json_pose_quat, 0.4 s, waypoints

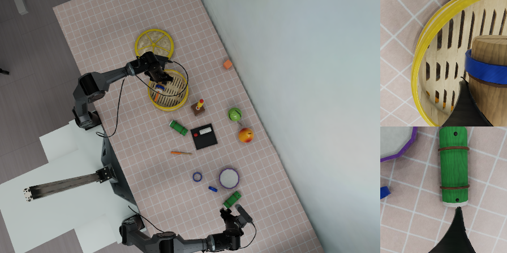R 468 -444 77, 21 8 -98, 28 -96 -2, 53. L 430 305 101, 6 -10 -99, 74 -67 11, 38. Camera 407 -88 1199, 5 11 -99, 91 -42 0
{"right": {"position": [0.468, -0.444, 0.077], "rotation": [0.024, -0.984, -0.137, -0.108], "gripper": 0.053}, "left": {"position": [0.430, 0.305, 0.101], "rotation": [0.059, 0.913, 0.404, 0.004], "gripper": 0.038}}

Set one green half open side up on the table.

{"right": {"position": [0.459, -0.427, 0.072], "rotation": [0.054, -0.984, -0.145, -0.090]}, "left": {"position": [0.440, 0.311, 0.105], "rotation": [0.065, 0.909, 0.410, 0.026], "gripper": 0.028}}
